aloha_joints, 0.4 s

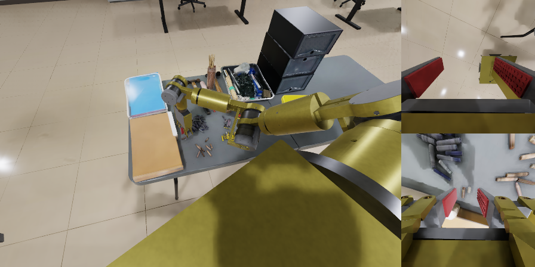R joints -53 94 -129 59 19 -91 -56, 545 -287 45, 0 0 -100, -100 -1 0, 39. L joints -122 -83 108 -115 -25 142 -32, 411 439 252, -1 0 -100, 0 -100 0, 83. Torso joints 295. Base. Head -35 54. Camera 51 -38 824, 47 -34 -81, -58 -81 0
[-2.126, -1.444, 1.879, -2.011, -0.439, 2.482, -0.555, 1.00, -0.931, 1.642, -2.247, 1.028, 0.336, -1.581, -0.978, 0.47, 0.295, 0.000, 0.000, 0.000, -0.619, 0.949]

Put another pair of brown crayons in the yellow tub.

[-2.126, -1.444, 1.879, -2.011, -0.439, 2.482, -0.555, 1.00, -0.928, 1.655, -2.271, 0.914, 0.341, -1.478, -1.073, 0.49, 0.295, 0.000, 0.000, 0.000, -0.618, 0.949]
